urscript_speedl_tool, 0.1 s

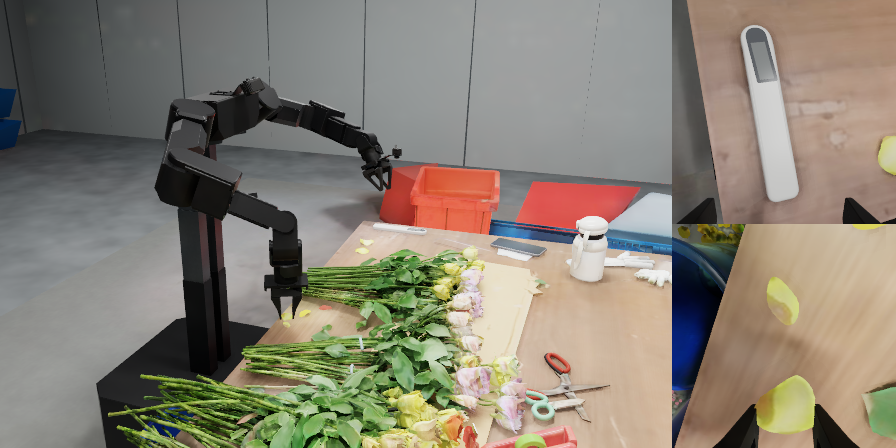R -118 734 1384, -1 100 0, 100 1 9, 26. L 165 641 2129, 36 85 -38, -49 -17 -85, 59. Camera 788, 0 34 94, 100 0 0

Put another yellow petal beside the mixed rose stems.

speedl(in_tool([0.003, -0.002, -0.003, 0.00, 0.00, 0.00]), a=5) # right
rq_move(194) # right
speedl(in_tool([0.000, 0.000, 0.000, 0.00, 0.00, 0.00]), a=5) # left
rq_move(103) # left
